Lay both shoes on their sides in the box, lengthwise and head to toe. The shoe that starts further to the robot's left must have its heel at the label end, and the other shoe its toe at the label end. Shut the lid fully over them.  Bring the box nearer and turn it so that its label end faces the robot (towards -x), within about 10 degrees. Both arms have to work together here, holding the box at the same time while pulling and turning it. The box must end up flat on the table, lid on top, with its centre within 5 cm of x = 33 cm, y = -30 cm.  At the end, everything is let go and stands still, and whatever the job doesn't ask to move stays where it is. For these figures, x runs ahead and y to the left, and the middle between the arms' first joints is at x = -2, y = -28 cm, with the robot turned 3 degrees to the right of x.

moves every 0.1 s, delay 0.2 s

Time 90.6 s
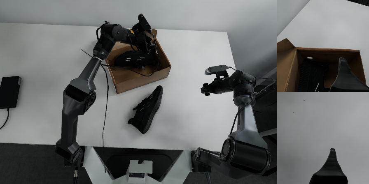C566 R585686331494595530598500519060 L517658377570564533541501409035

L510528468485484504509
L507520477490487503500
L505519476491488503509
L504520472491487504509
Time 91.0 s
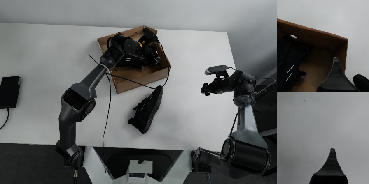C566 R585686331494595530598500519060 L521669365560574530558486420050

L503520472492488504500
L502521470493488504511
L500522468494487504511
L499522466493486504505
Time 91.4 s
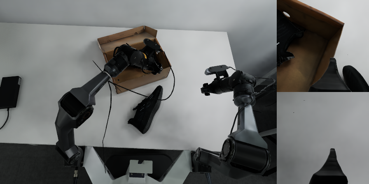C566 R585686331494595530598500519060 L522676355552580529569481430062

L497522465495487503511
L495521464496488503510
L495520467497489503505
L497513477498492502500
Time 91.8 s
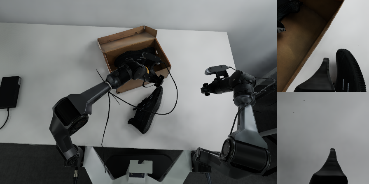C566 R585686331494595530598500519060 L521683344545584530578479441075

L496510482499494501511
L496509484500495501510
L496508484501496501505
L497507486501496501500
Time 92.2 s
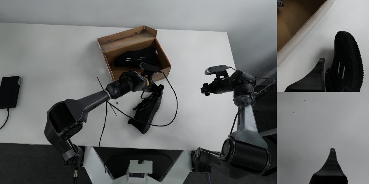C566 R585686331494595530598500519060 L518689334539587531584479451087

L498505489
L498504491501498501500
L498504492
L498504493501498501500
